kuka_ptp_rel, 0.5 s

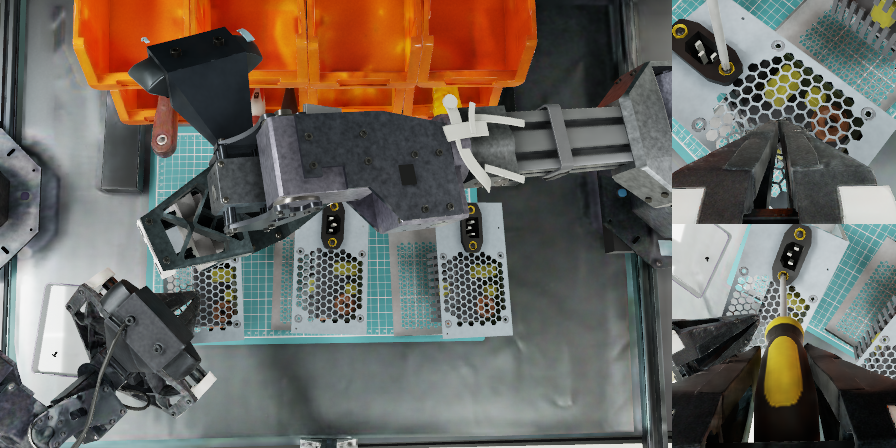R joints 8 31 -49 -1 88 73, -79 87 286, -3 34 -94, 42 -85 -32, 25. L joints -46 3 24 44 75 -104, -138 145 166, 53 -41 -74, -72 -68 -14, 0. Camera -161 1 806, 16 -2 -99, -2 -100 2

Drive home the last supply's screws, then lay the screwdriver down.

R: PTP_REL {A1 -0.22, A2 -0.23, A3 0.40, A4 0.30, A5 0.03, A6 29.87}
R: GRIP(0.0)
